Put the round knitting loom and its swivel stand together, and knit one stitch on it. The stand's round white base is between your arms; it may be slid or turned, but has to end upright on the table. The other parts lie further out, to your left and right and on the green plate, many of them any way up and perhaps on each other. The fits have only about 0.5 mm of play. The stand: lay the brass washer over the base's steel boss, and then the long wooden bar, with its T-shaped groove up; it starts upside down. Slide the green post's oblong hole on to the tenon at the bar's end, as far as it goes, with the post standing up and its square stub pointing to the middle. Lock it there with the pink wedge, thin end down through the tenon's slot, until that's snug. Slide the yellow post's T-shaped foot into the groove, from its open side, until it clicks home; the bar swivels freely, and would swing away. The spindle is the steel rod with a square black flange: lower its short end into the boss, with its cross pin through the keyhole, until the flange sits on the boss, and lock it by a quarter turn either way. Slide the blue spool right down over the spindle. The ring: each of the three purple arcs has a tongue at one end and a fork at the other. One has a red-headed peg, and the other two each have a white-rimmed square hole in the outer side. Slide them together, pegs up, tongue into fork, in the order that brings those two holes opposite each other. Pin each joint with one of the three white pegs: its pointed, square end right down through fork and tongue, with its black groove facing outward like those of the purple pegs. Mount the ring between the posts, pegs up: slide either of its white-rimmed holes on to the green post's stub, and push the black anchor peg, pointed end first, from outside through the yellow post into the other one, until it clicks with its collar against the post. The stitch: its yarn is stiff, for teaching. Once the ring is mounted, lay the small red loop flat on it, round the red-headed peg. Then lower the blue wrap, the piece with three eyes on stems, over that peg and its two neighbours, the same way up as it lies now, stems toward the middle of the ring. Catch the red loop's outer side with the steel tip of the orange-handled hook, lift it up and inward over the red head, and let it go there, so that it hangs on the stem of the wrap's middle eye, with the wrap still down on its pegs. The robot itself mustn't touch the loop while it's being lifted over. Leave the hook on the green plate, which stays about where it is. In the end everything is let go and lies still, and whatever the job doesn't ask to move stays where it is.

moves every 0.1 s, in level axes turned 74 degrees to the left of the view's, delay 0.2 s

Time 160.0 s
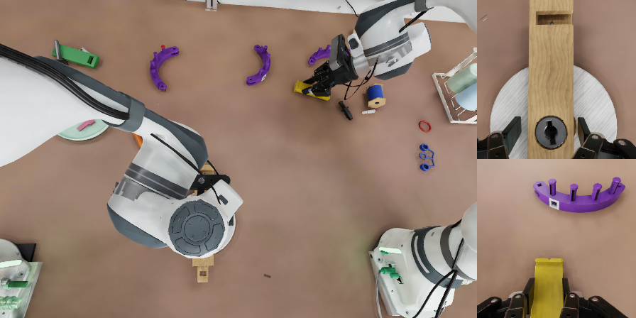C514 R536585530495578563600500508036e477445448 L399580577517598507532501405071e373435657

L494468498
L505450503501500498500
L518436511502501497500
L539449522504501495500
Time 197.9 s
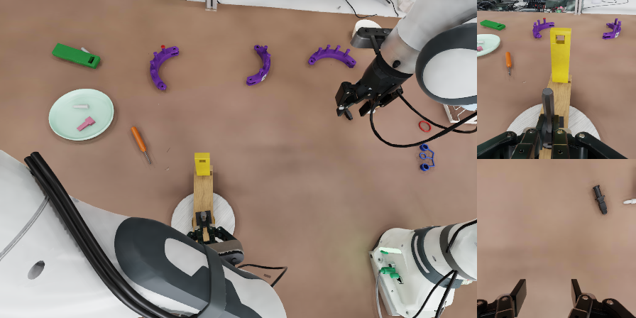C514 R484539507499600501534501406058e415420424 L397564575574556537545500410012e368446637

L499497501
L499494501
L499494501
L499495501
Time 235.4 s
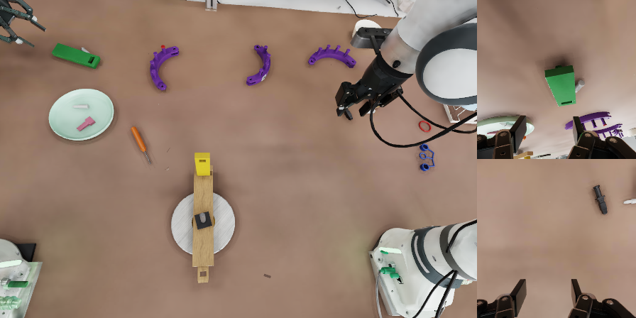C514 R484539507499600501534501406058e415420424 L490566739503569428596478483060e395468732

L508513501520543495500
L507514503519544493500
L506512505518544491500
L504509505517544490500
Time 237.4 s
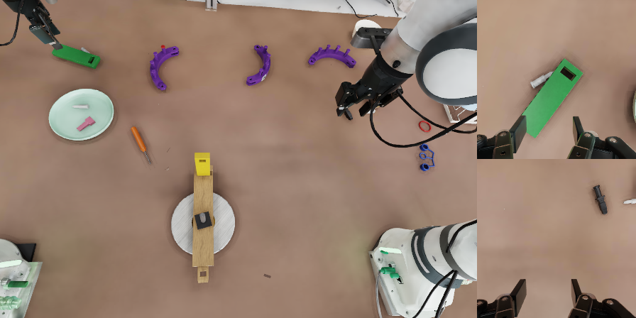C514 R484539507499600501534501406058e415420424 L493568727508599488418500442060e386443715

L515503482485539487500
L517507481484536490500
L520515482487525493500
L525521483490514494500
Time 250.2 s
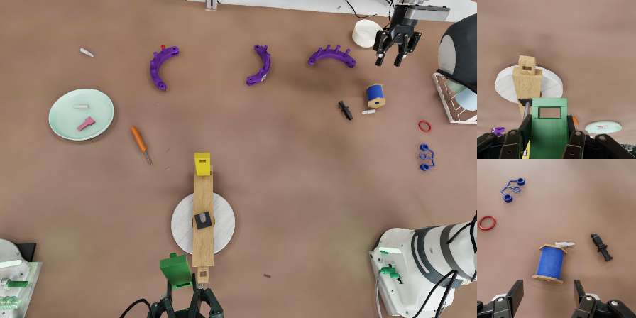C514 R560559470446583485468497595065e483468474 L362557573565567536452499588044e280455649

R494526503495506500500e496527525 L496532470504512486490
R494518510496502499500e493522525 L505518476501509491490
R497509508497501499500 L503499476498507495490
R499505505 L496488474497505499490
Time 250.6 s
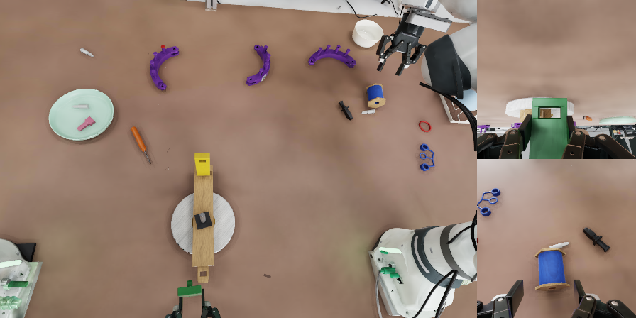C514 R558565467440580495489498599065e486476475 L359575569579551534462497593044e273473642

R500504503 L491482476496504501490
R501503502 L491481477496503501490
R500504501 L491481477496503501490
R499504501 L491481477496503501490
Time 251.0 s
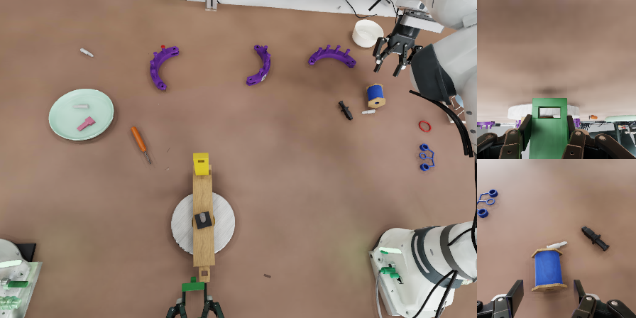C514 R558565468441580493489500599065e485479478 L361579569581548532465497593044e272479641

R498504501 L490483479497503501490
R498502501 L490489486498503502490
L491494495
L493498501
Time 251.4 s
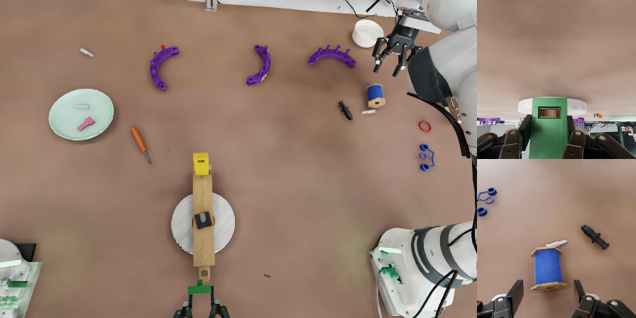C514 R558566469441581493489500599065e485480479 L360575563582549529466501594044e272478641

L496499504
L499500505
L501500505
L502500506
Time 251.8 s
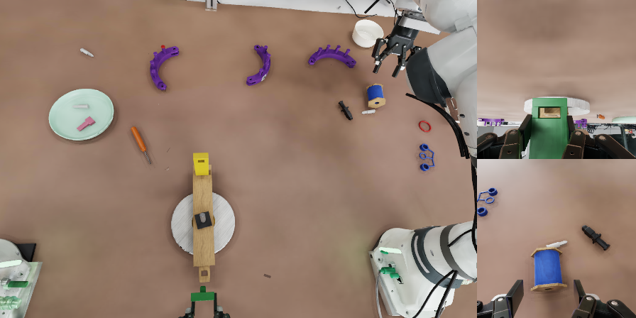C514 R558566469441580493489500599065e485480479 L358574561582550527468501595044e272477641

L501500505
L500500503
hold
hold
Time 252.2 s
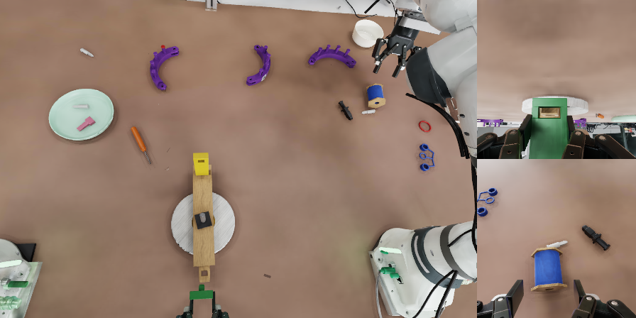C514 R558566468441580493489500599065e485480479 L359574563582550528468500595044e272477642

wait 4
L502502497501499497490
L504503495502498495490
L504504494502497494490
L504505493501497495490
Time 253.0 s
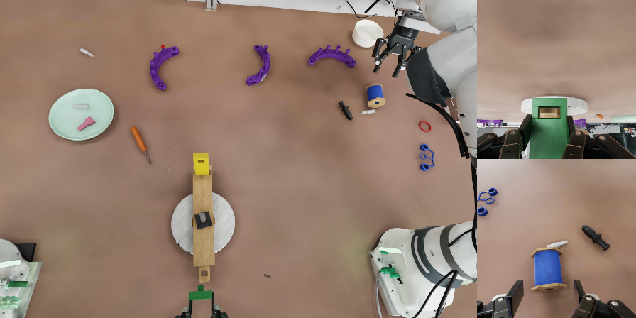C514 R558566468441580493489500599065e485480479 L358574563582550528468500595044e272476642

L503506491501498495490
L504507491500498495490
L503507492500499495490
L503507493500499496490
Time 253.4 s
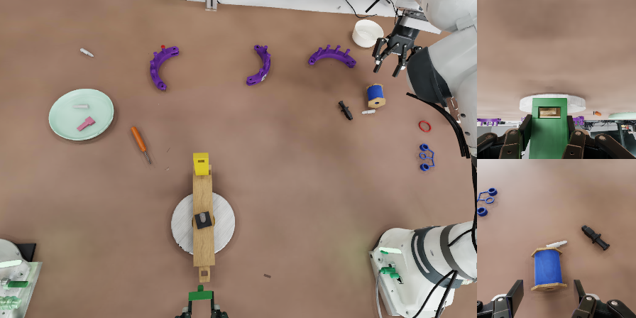C514 R558566469441581493489500599065e485480479 L358573563582549530466499594044e272477641

L503506493500499496490
L502505494499499497490
L501503496
L500501498
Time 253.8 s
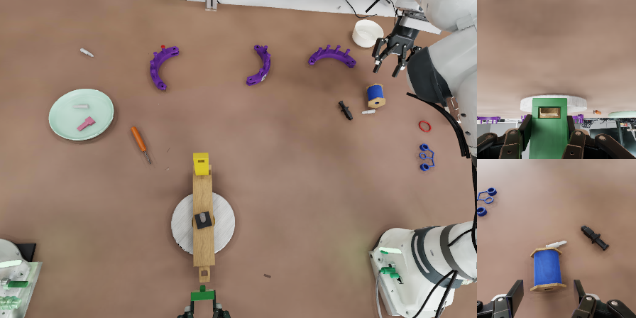C514 R558566469441580494489500599065e485480479 L359574563582547531465499594044e272479640

L498499500
L498498502
L498498502
L498498502
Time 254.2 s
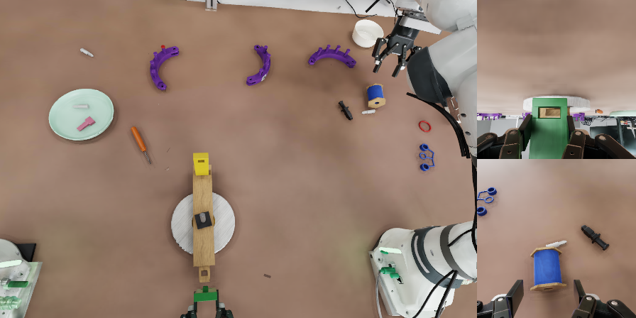C514 R558566469441581494489500599065e485480479 L360575561584545531465500594044e272482639

L498498502
L498498502
L498499503
L498499503
L498500503
L498500503
L499501504
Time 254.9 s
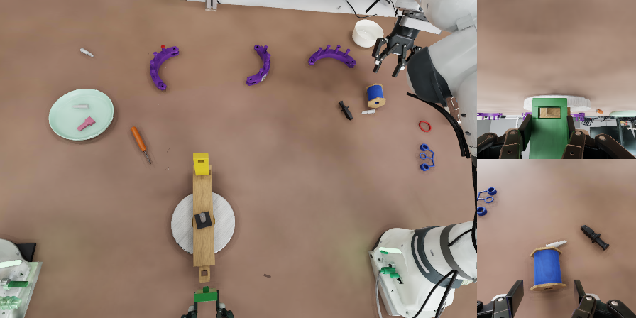C514 R558566469441581494489500599065e485480479 L360575561584545531465501594044e272482639

L500501504
L500502503
L500502502
hold
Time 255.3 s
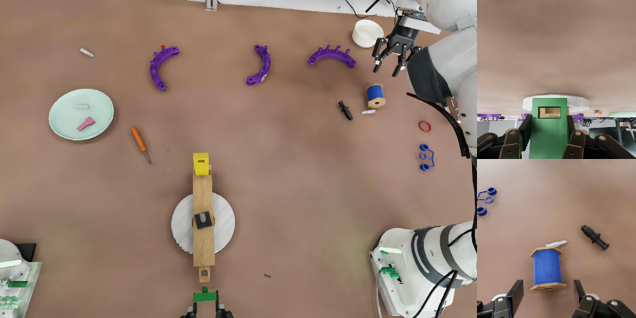C514 R558566469441581494489500599065e485480479 L359574561583546531465500594044e273481639

hold
hold
hold
hold
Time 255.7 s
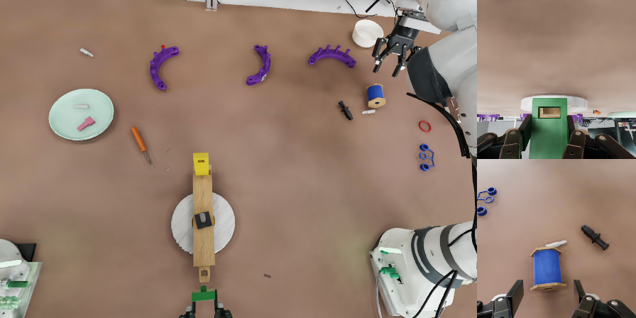C514 R558566469441581494489500599065e485480479 L359574562583546532464500593044e272481639

hold
hold
hold
hold
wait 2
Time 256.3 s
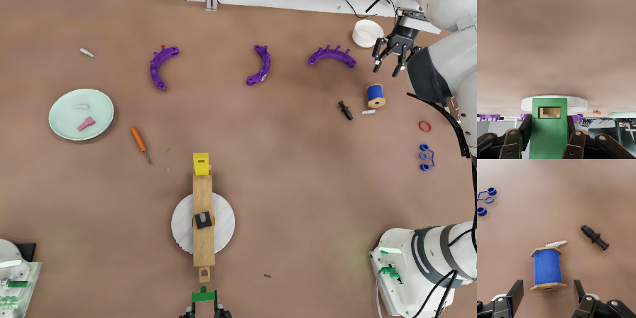C514 R558566469441581494489500599065e485480479 L359575562583546531465500593044e272481639

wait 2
L500501500
L499501500501500499490
L500502501
L501502501
L502501501
L503500501
L504500501
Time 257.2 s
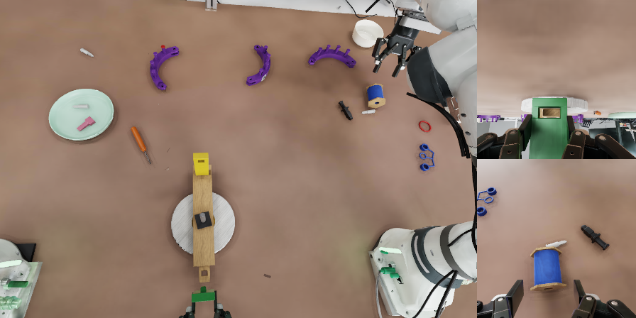C514 R558566469441581494489500599065e485480479 L359575562583546531465500594044e272481639

L505500500
L505500500
L505500500
L505500499
L505499499
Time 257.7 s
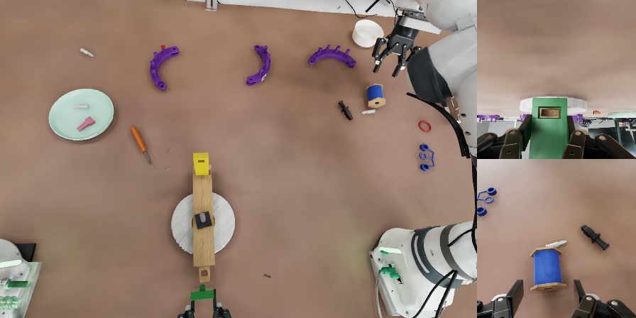C514 R558566469441581494489500599065e485480479 L360575563583546532464500593044e272481639

L506499499
L506499499
L506499499
L506499499
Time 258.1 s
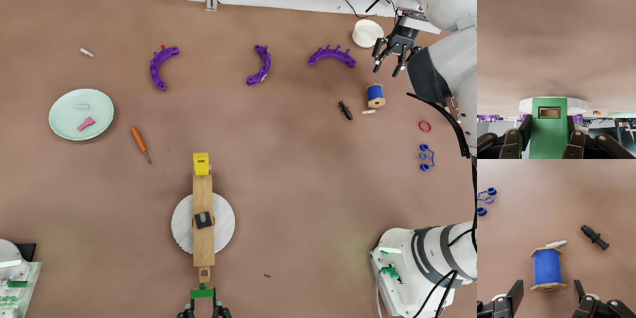C514 R558566469441581494489500599065e485480479 L360575563583546532464500593044e272481639

L506498499
L506498499
L507498499
L507498499
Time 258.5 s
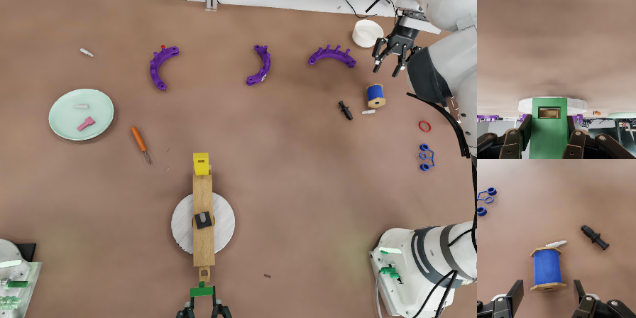C514 R558566469441581494489500599065e485480479 L361576563583546532464500593044e272481639

L507497499
L507497498
L507497498
L507496498
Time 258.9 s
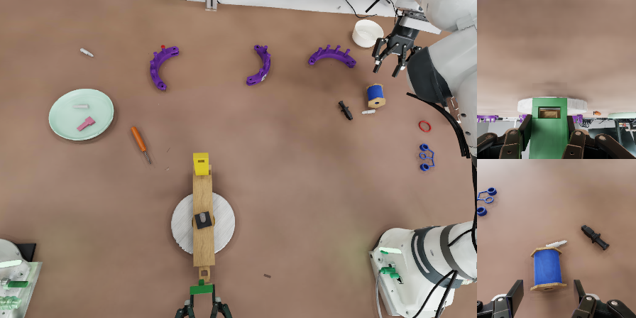C514 R558566469441581494489500599065e485480479 L362576564583546532464500593044e272481639

L506496498
L505496498
L505496497
L504496497
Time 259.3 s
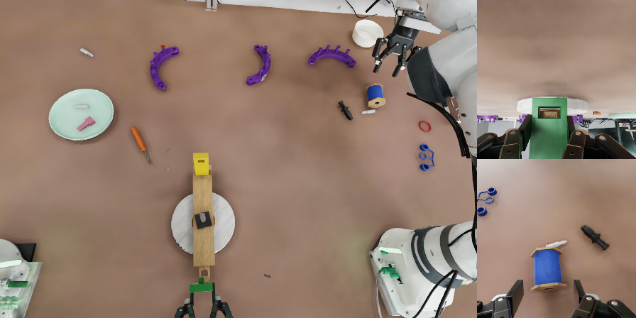C514 R558566469441581493489500599065e485480479 L362576564583546532464500593044e272481639

L504496497
L504497498
L503498499
L503498499
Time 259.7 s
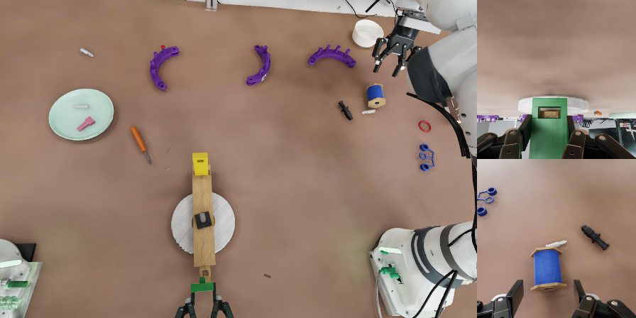C514 R558566469441581493489500599065e485480479 L363576564583546531465500594044e272481639

L503498500
L503498500
L503498500
L503498500
L503498500
L503498500
L502499500
L502499501
L502499501
L502499502
L499499501
L496500500
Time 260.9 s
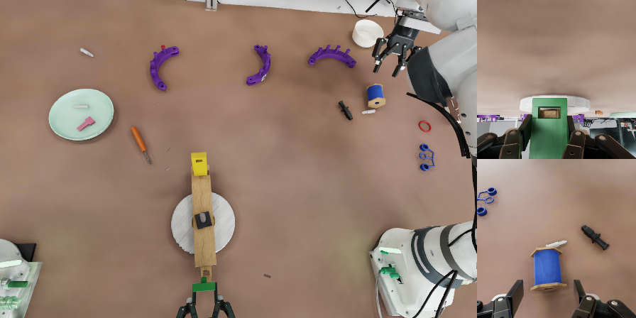C514 R558566469441581493489500599065e485480479 L363575563583546531465500594044e273481639

L493500499
L491500498
L489501498
L489502498
L489502497
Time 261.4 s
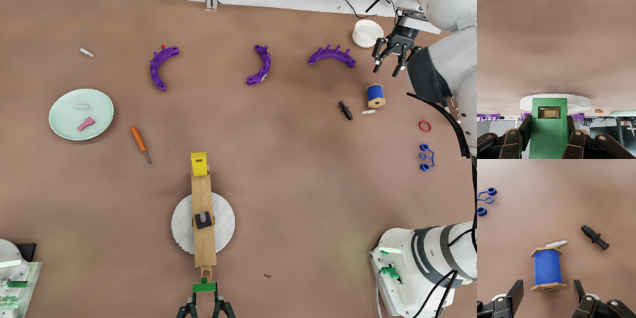C514 R558566469441581493489500599065e485480479 L363575563583545531465500594044e273481639

L490503497
L490503497
L490503497
L490504497
L490504496
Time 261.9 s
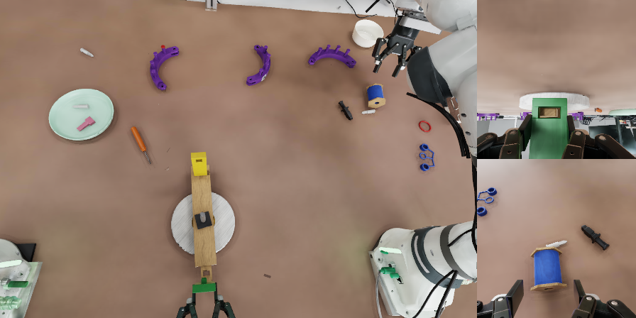C514 R558566469441581493489500599065e485480479 L363574563583545532465499593044e273481639

L491504497
L493504498
L496503499
L499502500
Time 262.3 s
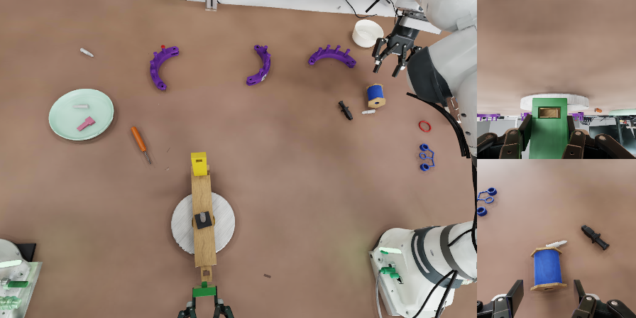C514 R558566469441581493489500599065e485480479 L361574562583545532465499594044e273481639

hold
hold
hold
L501500499500499500490
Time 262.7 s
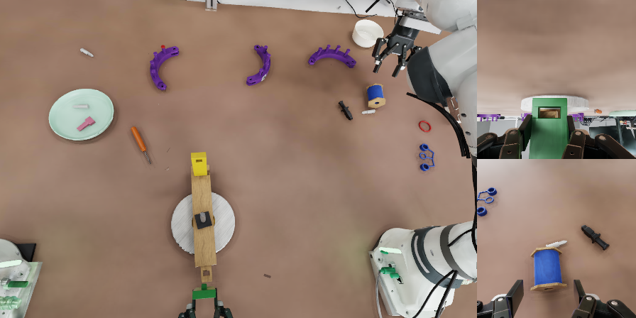C514 R558566469441581493489500599065e485480479 L360575562583545531465500594044e273481639

L501500498500497500490
L501500498
L502501498
L502502498
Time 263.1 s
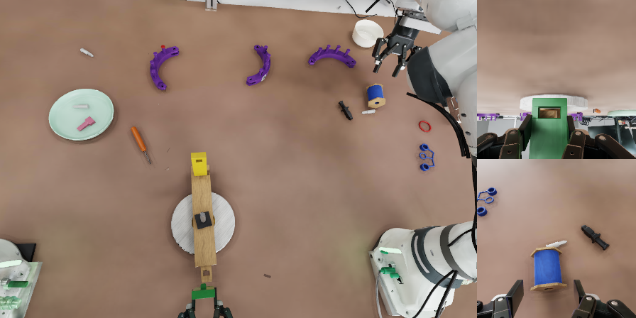C514 R558566469441581493489500599065e485480479 L361575562583545532464500593044e273481638

L502502500
L502502500
L502502500
L502502500
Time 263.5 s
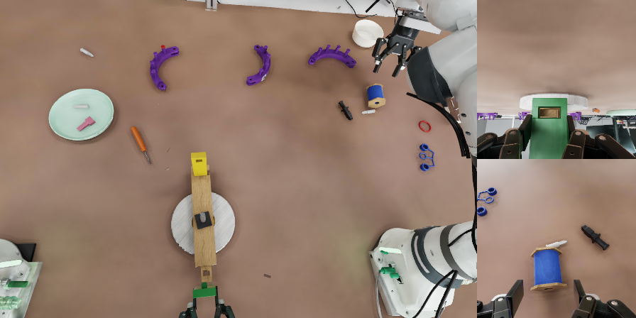C514 R558566469441581493489500599065e485480479 L361574562583545533463500593044e273481637

L503502501
L503502501
L504502501
L504502501
L504502501
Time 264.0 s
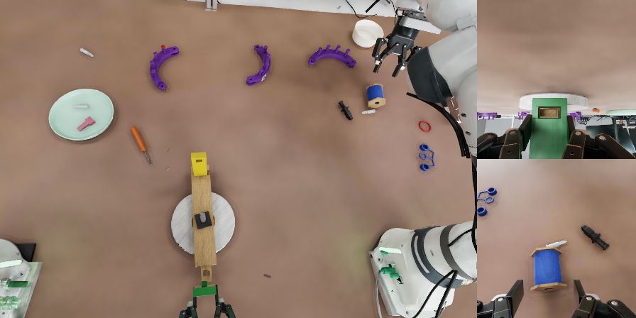C514 R558566469441581493489500599065e485480479 L362575562583544534462500593044e274481637

L504502501
L503502501
L503502501
L502502501
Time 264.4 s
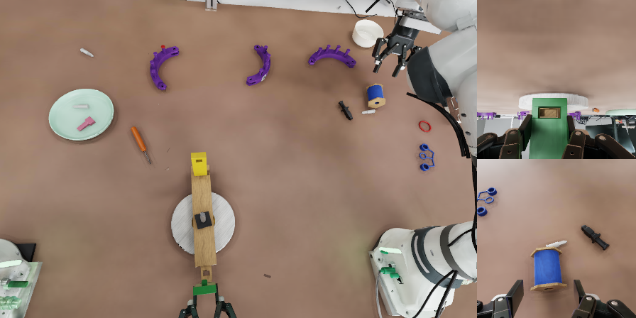C514 R558566469441581493489500599065e485480479 L363575562583544534462500593044e274482637

L502502501
L502502501
L502502501
L501502500
L500501500
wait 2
L501499502
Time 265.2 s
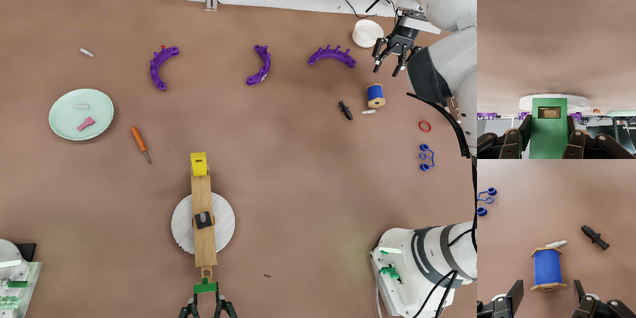C514 R558566469441581493489500599065e485480479 L363575562583545533462500593044e274482637

L502499502
L503499503
L504498503
L505498504
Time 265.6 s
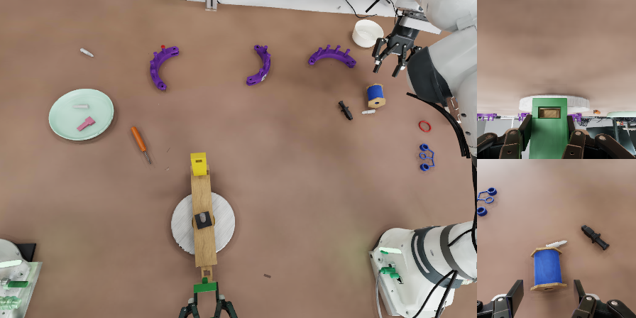C514 R558566469441581493489500599065e485480479 L363575562583545533462500593044e274482637

L506498504
L507497505
L508497506
L509497507
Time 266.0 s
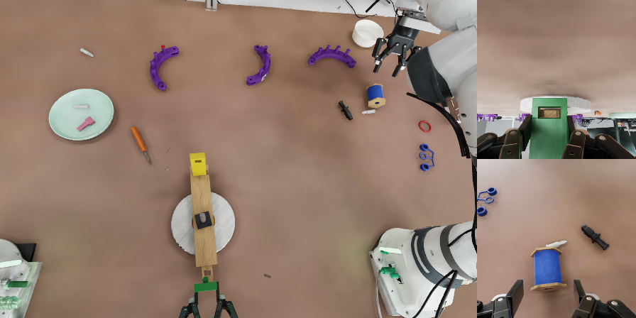C514 R558566469441581493489500599065e485480479 L364576562583546533463501593044e274482637

L510497508
L510497508
L511496509
L512496510
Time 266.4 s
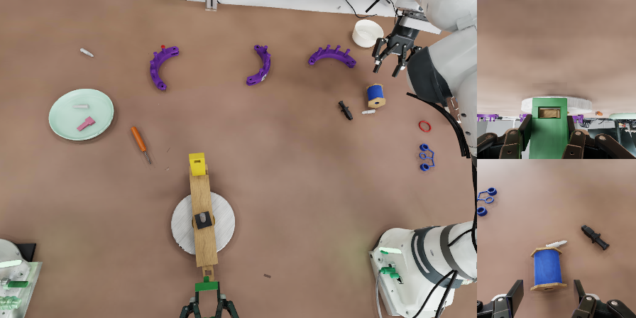C514 R558566469441581493489500599064e485480479 L364576561583546532463501593044e274482637

L513496511
L514496512
L514496513503499500490
L515496514503498500490
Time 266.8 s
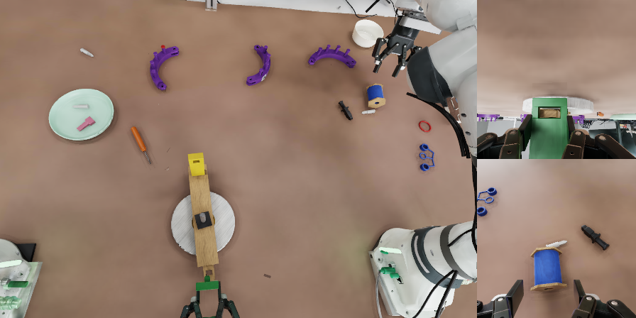C514 R558566469441581493489500599064e485480479 L364576561583546531464502593044e274482637

L516496515503498499490
L516496516503498499490
L517496517503498499490
L518496517503498499490
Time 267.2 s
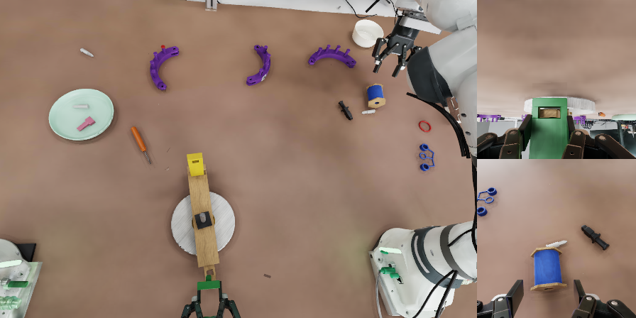C514 R558566469441581493489500599064e485480479 L364576561583547530465502594044e274481637

L520496518503497499490
L521496518503497499490
L521496519503497499490
L522496520503497499490
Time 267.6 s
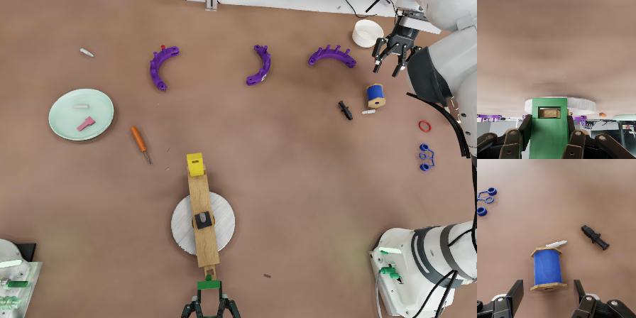C514 R558566469441581493489500599064e485480479 L365576560583547530465502594044e274481637

L522496521504497499490
L521496521504497499490
L520496521504496499490
L519496521504496499490
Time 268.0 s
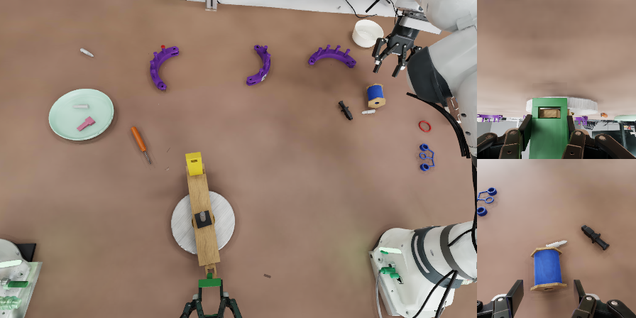C514 R558566469441581493489500599064e485480479 L365576560583547529466502594044e274481637

L519497521504496499490
L519497521504496499490
L519497521504496499490
L519497521504496499490
L519497521504496499490
L519497521504496499490
L519497521504496499490
L519497521504496499490
L519497521504496499490
L519497521504496499490
L500500500500500500490
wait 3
L499500500502495498490
L497499499504490496490
L497499499505487495490
L497500497505485494490
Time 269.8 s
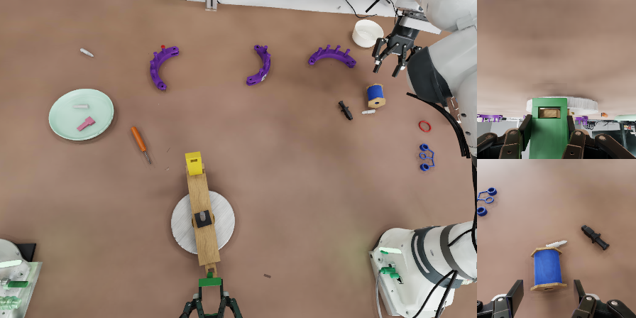C514 R558566469441581493489500599064e485480479 L366576560583547530465502594044e274482636

L499502495503489495490
L500503495502493495490
L499502496501496496490
L498501499500497497490
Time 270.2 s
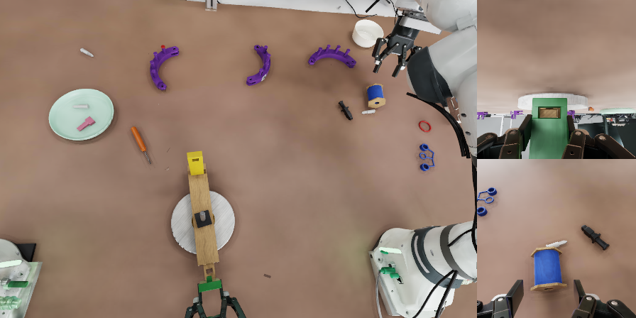C514 R558566469441581493489500599064e485480479 L365575561581543540456499590044e278484632

L497500500500497497490
L497500500500497498490
L498500500
hold
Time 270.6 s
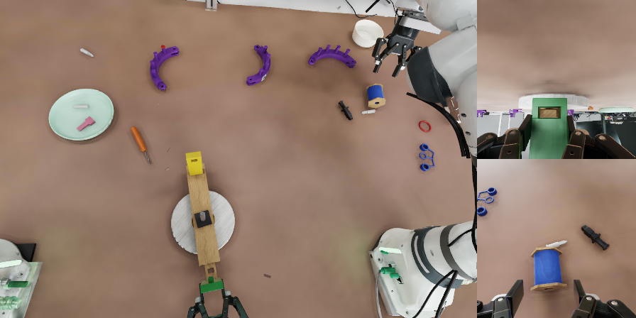C514 R558566469441581493489500599064e485480479 L365576560581541542454499589044e278487630

L499501498
hold
hold
hold
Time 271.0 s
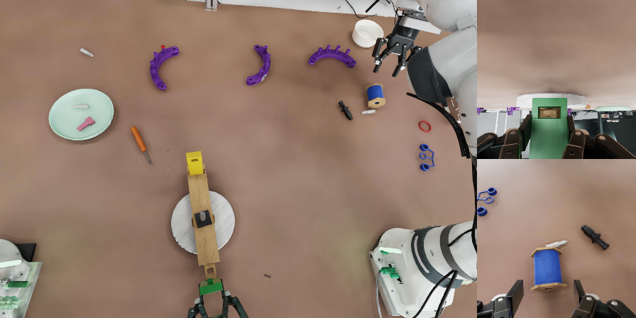C514 R558566469441581493489500599064e485480479 L365576560580540544452500588044e279488630

hold
L500499500
L502499501
L504499502
L505499502
L506499503
L506499503
L506499503
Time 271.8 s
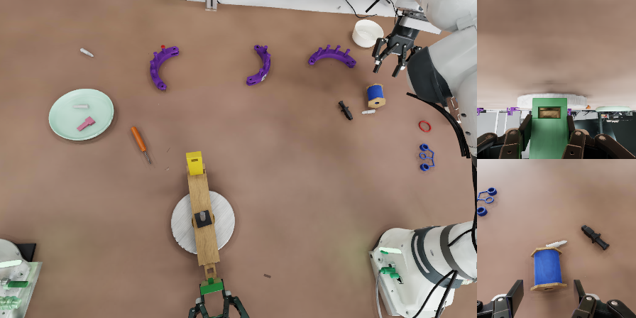C514 R558566469441581493489500599064e485480479 L365576560580540544452500588044e279488629

L507499503
L507499504
L508499504
L507499504
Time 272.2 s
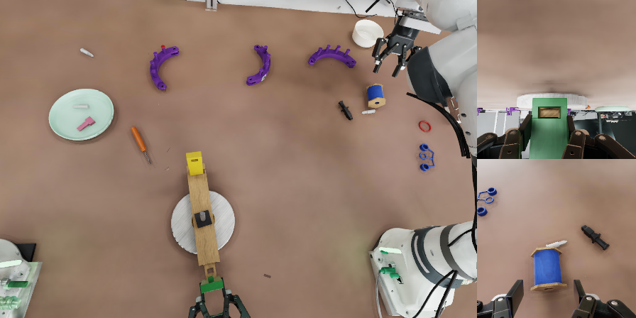C514 R558566469441581493489500599064e485480479 L366576560580540544452500588044e279488629

L506499503
L506499503
L505499503
L505499503
